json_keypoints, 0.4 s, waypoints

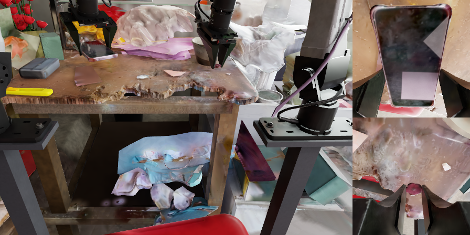R 294 -169 50, 25 8 -96, 34 -94 1, 24. L 352 193 72, 27 14 -95, 51 -86 2, 81. Camera -407 -2 274, 86 -7 -51, -6 -100 3
{"right": {"points": [264.2, -179.1, 165.2, 286.9, -148.4, 49.4, 301.6, -189.6, 49.6]}, "left": {"points": [318.5, 176.2, 186.2, 377.2, 149.4, 73.1, 325.9, 236.5, 71.0]}}

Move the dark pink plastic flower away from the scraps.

{"right": {"points": [210.6, -214.8, 171.9, 234.8, -192.6, 55.6, 243.4, -220.4, 55.7]}, "left": {"points": [372.5, 140.2, 189.2, 427.7, 144.5, 74.5, 358.4, 194.9, 75.0]}}
